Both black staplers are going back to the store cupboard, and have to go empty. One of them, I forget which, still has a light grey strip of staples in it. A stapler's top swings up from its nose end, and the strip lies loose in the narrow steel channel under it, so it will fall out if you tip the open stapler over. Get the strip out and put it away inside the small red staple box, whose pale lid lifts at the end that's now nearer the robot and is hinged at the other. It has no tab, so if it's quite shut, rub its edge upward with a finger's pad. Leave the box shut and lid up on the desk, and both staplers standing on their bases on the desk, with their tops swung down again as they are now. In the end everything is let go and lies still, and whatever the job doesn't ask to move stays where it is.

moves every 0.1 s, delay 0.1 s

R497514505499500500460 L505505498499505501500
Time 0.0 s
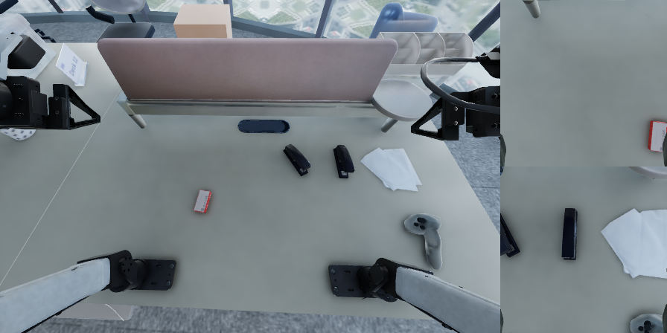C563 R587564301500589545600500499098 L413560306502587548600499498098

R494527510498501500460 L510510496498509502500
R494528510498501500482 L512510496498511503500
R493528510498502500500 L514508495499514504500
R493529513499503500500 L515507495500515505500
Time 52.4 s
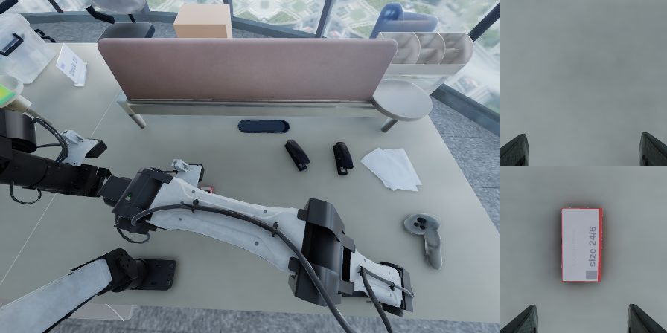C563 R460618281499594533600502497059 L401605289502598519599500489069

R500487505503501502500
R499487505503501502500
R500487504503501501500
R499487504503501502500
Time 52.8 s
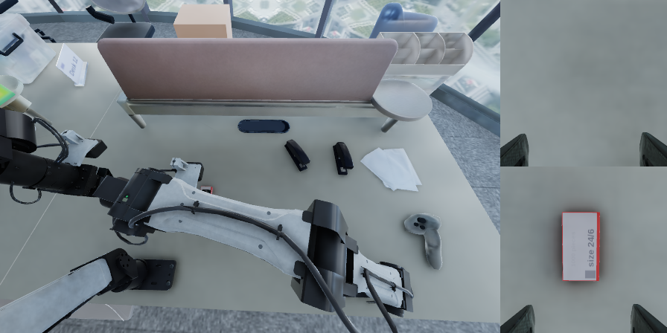C563 R460617282500594534600501496059 L401605289502598519599500489069

R497490503502500503500
R499495501
R500495500
R500495500
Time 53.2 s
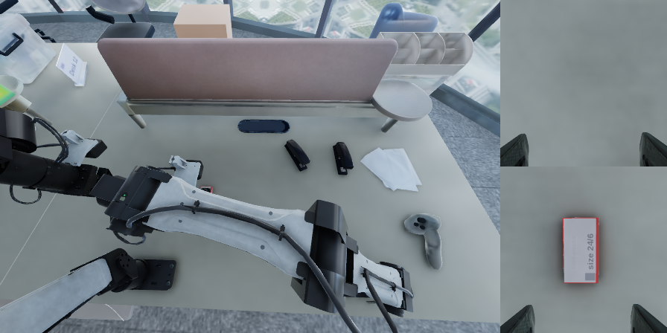C563 R460616282499594535600502496059 L401605289502598519599500489069

R500496500
hold
R500502500
R501504500
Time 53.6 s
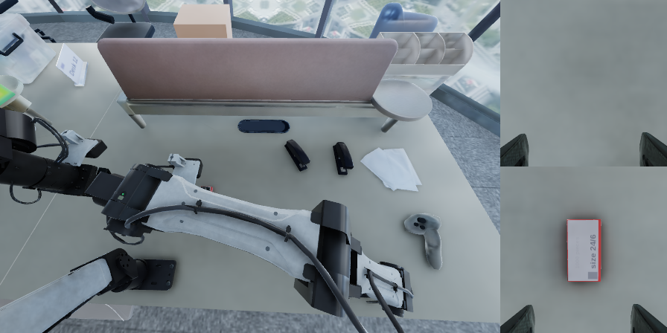C563 R460614282497593536600504496059 L401605289502598519599500489069

R501504500
R501504499
R501504499
R501503500
R501502500
R500502500
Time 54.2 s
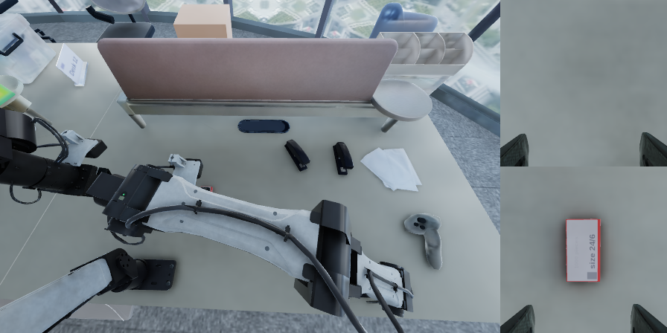C563 R460614282498593536600504496059 L401605289502598519599500489069

hold
hold
hold
hold
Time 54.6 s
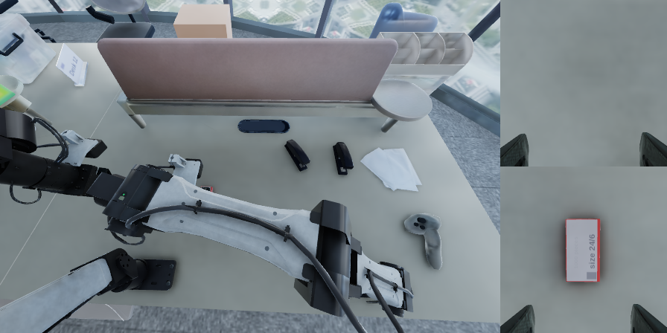C563 R460614282498593536600504496059 L401605289502598519599500489069

hold
hold
hold
hold
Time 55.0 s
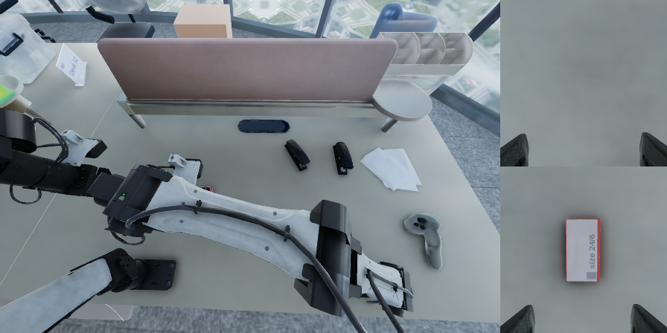C563 R460614282498593536600504496059 L401605289502598519599500489069

hold
hold
hold
hold
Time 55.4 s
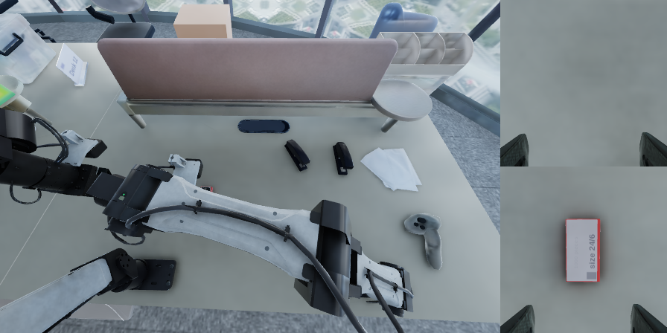C563 R460614282498593536600504496059 L401605289502598519599500489069

done
